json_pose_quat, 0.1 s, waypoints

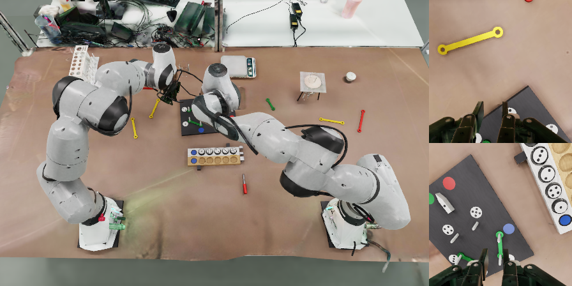R 432 72 149, 11 14 -98, -91 42 -4, 23. L 549 242 86, 0 -1 -100, 85 -52 0, 28. Camera -300 28 1286, 45 0 -89, 0 -100 0
{"right": {"position": [0.432, 0.072, 0.149], "rotation": [0.083, -0.538, 0.838, 0.027], "gripper": 0.023}, "left": {"position": [0.549, 0.242, 0.086], "rotation": [0.002, 0.872, 0.489, -0.004], "gripper": 0.028}}

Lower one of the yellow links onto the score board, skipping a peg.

{"right": {"position": [0.432, 0.071, 0.149], "rotation": [0.080, -0.538, 0.838, 0.030]}, "left": {"position": [0.546, 0.264, 0.097], "rotation": [-0.002, 0.927, 0.375, 0.001]}}
